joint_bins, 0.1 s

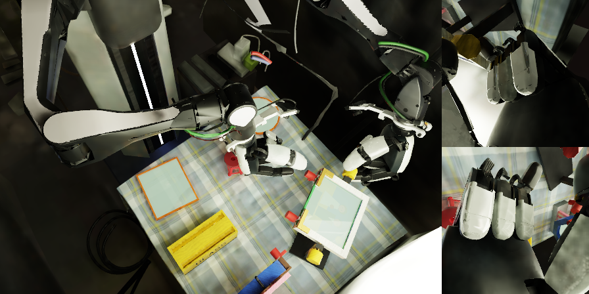R joints 0 -97 69 -9 -79 139, 473 80 138, 95 13 -29, 27 12 95, 40, tips 45 104 68, 46 38 74, 24 75 6, 38 73 -9, 50 73 -26. L joints 15 -78 129 -31 60 14, 554 179 121, 20 -97 -11, 44 19 -88, 25, tips 38 -97 71, 39 -45 74, 23 -73 11, 38 -72 -3, 48 -73 -18. Camera 631 -245 924, -34 26 -90, 61 79 0

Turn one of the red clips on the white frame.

127 124 136 129 130 124 98 128 128 128 128 128 128 128 128 128 128 128 128 128 128 128 128 128 128 128 128 128 0 128 128 128 128 128 128 128 128 128 128 128 128 128 128 128
